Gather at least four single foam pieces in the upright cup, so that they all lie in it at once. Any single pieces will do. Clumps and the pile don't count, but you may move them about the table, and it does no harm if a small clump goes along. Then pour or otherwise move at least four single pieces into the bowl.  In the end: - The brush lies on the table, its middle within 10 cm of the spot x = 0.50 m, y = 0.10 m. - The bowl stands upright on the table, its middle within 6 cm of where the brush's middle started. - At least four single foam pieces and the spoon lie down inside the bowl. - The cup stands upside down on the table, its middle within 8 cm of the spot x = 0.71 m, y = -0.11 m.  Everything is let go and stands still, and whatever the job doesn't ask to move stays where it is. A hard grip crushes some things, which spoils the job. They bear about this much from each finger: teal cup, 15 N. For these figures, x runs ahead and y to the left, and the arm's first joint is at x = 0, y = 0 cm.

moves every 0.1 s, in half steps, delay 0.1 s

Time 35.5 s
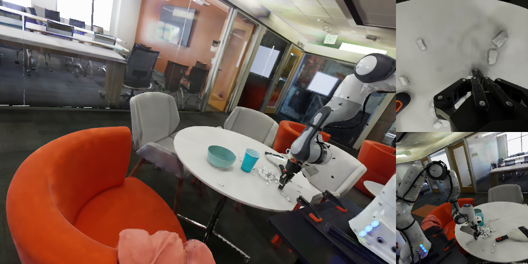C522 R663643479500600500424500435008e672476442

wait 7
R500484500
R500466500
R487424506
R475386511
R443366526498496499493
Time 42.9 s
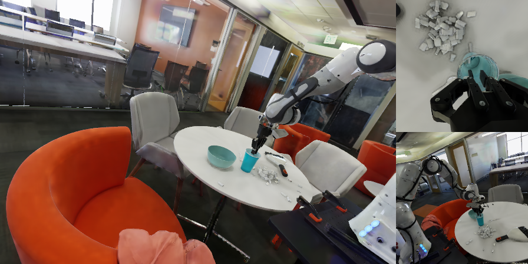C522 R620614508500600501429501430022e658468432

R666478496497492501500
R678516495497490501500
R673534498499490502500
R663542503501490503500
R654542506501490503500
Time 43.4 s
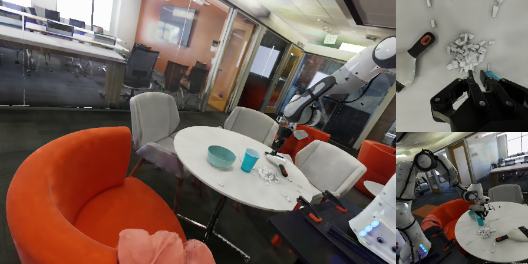C522 R650611508502600499431500428022e671462431

R652542512503488503500
R649546515503488503500
R648550517503490503500
R616564517503492503500
R585576517503492503500
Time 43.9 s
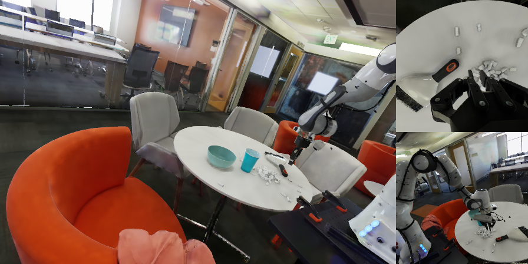C522 R681617508502600498433500425022e683464435

R542572518503492503500
R511566523503494503500
R496546524503494503500
R492528525503494503500
R494516525505496504500
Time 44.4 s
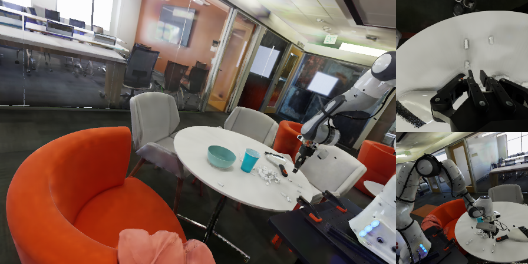C522 R689627507502600498434500425022e687470440

R496510524505496504500
R499510521503496503500
R500510519503496503500
R501510517
R501510511
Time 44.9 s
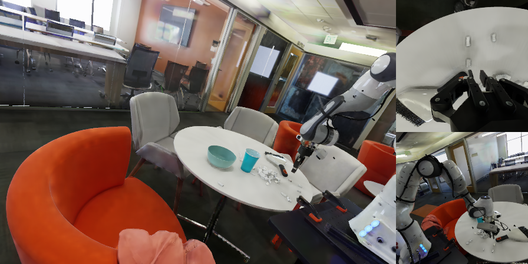C522 R689628509501600499435500424022e687471440

R500506506
hold
hold
hold
hold
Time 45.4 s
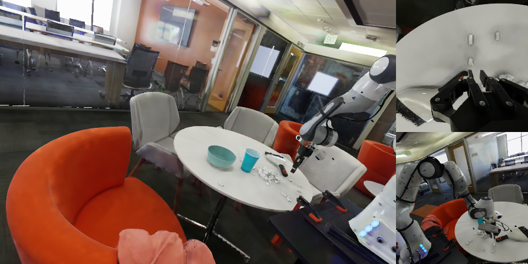C522 R689629510500600500436500423022e689472441

hold
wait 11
R510520495500500500513
R517540493500500500513
R521554492500500500510
R521552494
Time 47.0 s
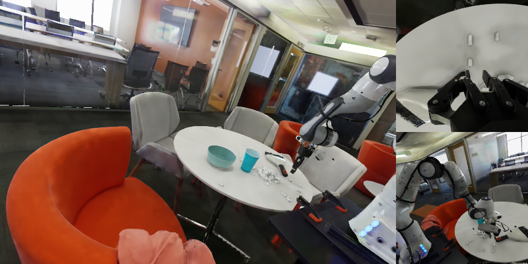C522 R689630510500600500436500423034e689473442

R517554499
R513550504
R510548509
R508544513
R508542513
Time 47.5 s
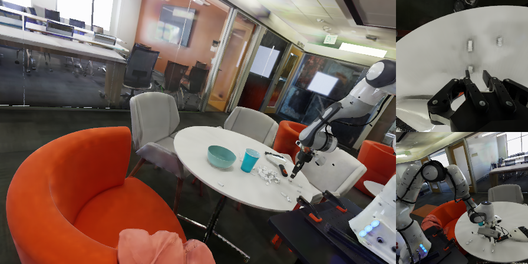C522 R691636507500600499435499424034e690477444

R510540514
R511540512
R511540512
R509536511
R509530511
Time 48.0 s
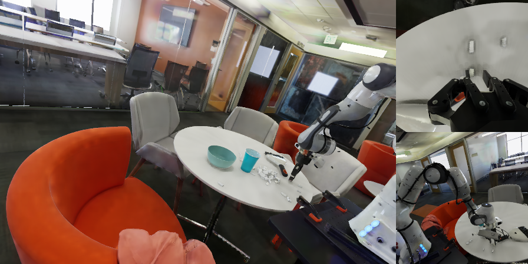C522 R691640507500600499435499424034e690480446

R509524511
R509520511
R507518511
R508518509
R504514506
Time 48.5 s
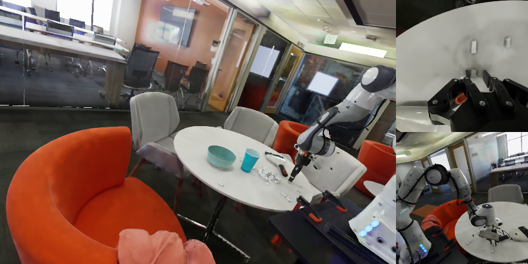C522 R692642508500600500436500423034e690482447

R501508504
hold
hold
R498496499
R499496497
